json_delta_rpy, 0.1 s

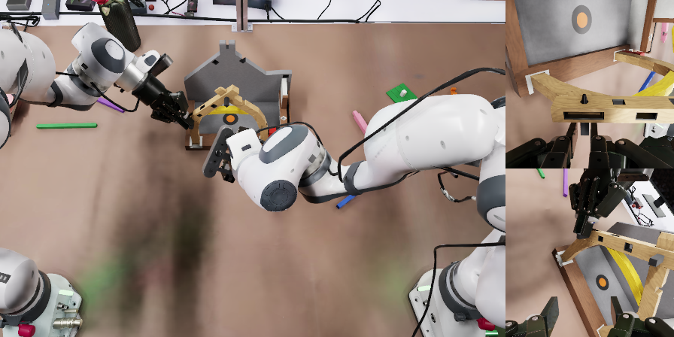R 353 41 205, 70 29 -65, 71 -43 56, 61. L 458 166 155, -31 -67 -67, 1 -71 70, 18. Camera -188 0 1147, 45 -2 -89, -1 -100 1

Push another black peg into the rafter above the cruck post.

{"right": {"grip": 0.68}, "left": {"position": {"x": -0.8, "y": 0.0, "z": -0.4}, "rotation": {"roll": 0.0, "pitch": 0.1, "yaw": -0.1}, "grip": 0.24}}
